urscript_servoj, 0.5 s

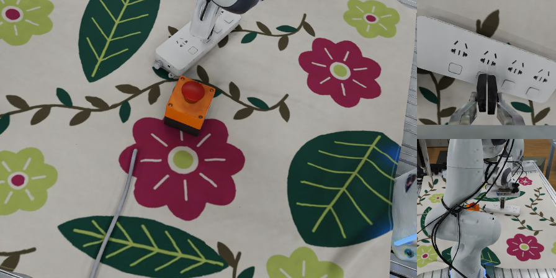R joints -16 21 -7 -131 5 152 18, 490 -211 47, 1 0 -100, -1 -100 0, 0. Camera 390 436 729, 2 -51 -86, -93 -32 17
servoj([-0.2732, 0.3655, -0.1249, -2.2815, 0.0893, 2.6472, 0.3209])
rq_move(255)

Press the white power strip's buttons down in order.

servoj([-0.2629, 0.3339, -0.1370, -2.2855, 0.0752, 2.6130, 0.3302])
rq_move(253)
